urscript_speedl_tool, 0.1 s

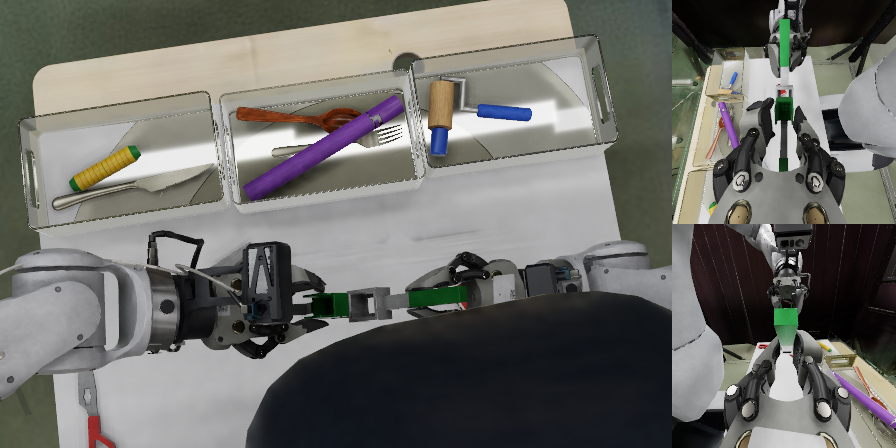R 82 841 54, -96 -28 -6, -7 1 100, 17. L -23 816 46, 88 47 6, 6 0 -100, 25. Camera 1117, 0 99 16, 100 0 0

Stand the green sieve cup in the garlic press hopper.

speedl(in_tool([0.000, 0.000, 0.000, 0.00, 0.00, 0.00]), a=5) # right
rq_move(255) # right
speedl(in_tool([-0.007, -0.003, 0.034, 0.00, 0.00, 0.00]), a=5) # left
rq_move(255) # left
